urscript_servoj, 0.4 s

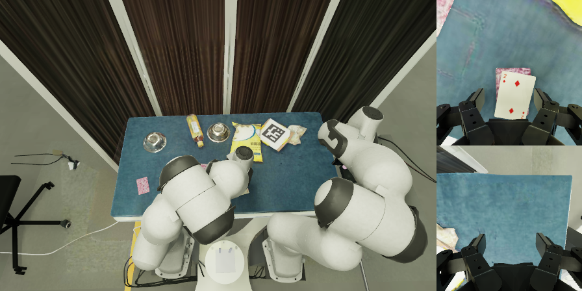R joints -11 -15 -20 -148 -7 133 16, 366 -468 211, 0 0 -100, -100 -7 0, 68. L joints -104 17 50 -151 -37 159 -93, 288 -49 43, 1 -1 -100, 48 -88 1, 68. Camera -133 39 1189, 48 2 -88, 3 -100 0
servoj([-0.1953, -0.2690, -0.3473, -2.5788, -0.1248, 2.3241, 0.2756]) # right
rq_move(51) # right
servoj([-1.8150, 0.2915, 0.8804, -2.6425, -0.6493, 2.7699, -1.6276]) # left
rq_move(52) # left

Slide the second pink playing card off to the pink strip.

servoj([-0.1947, -0.2764, -0.3472, -2.5863, -0.1243, 2.3265, 0.2727]) # right
rq_move(52) # right
servoj([-1.8327, 0.2999, 0.8916, -2.6396, -0.6604, 2.7613, -1.6200]) # left
